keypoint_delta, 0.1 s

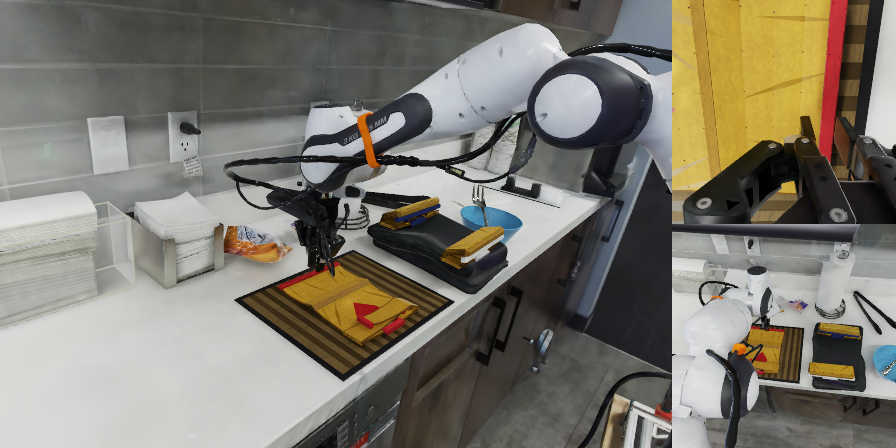R 9 494 886, 1 100 -1, -72 2 70, 22. Camera 538, 4 41 91, 99 -11 0

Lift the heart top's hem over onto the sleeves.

R493522507495500505501499499
